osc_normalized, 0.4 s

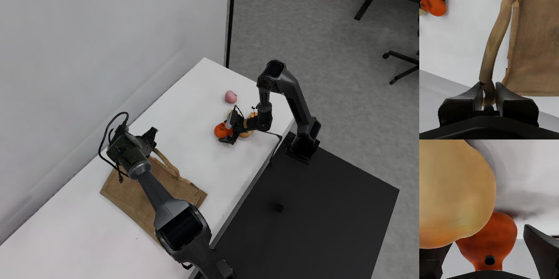R 332 -227 26, 71 27 -65, -35 94 0, 98. L 420 121 281, 25 -41 -88, 0 91 -42, 16. Camera 13 324 1021, 30 -41 -86, -81 -59 0

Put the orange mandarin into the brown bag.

[-0.003, 0.004, -0.001, 0.001, 0.007, -0.004, -0.28, 0.000, 0.000, 0.000, 0.000, 0.000, 0.000, 0.78]
